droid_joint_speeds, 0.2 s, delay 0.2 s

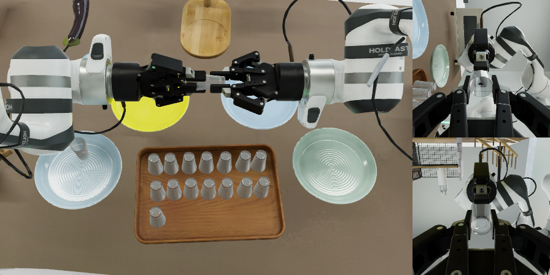R joints 26 16 -10 -127 101 95 37, 473 -1 193, -8 100 0, -100 -8 1, 27. L joints -45 8 24 -137 -110 99 56, 469 30 194, 8 -100 0, 0 0 100, 34. Camera -16 3 850, 49 1 -87, 6 -100 2

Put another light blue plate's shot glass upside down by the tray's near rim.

[0.00, 0.00, 0.00, 0.00, 0.00, 0.00, 0.00, 1.00, 0.00, 0.00, 0.00, 0.00, 0.00, 0.00, 0.00, 0.29]
